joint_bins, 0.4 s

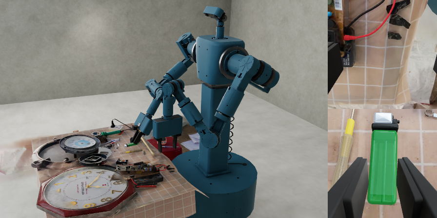R joints 147 -102 0 77 25 -85 -94, 507 4 47, 54 7 -84, 10 -99 -2, 22. L joints -120 -87 130 -118 -31 136 23, 425 305 131, 1 -1 -100, -99 -17 0, 72. Camera 945 1678 867, -32 -88 -34, -94 34 0

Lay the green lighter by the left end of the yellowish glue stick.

151 114 91 113 165 202 70 40 128 128 128 128 128 128 128 253
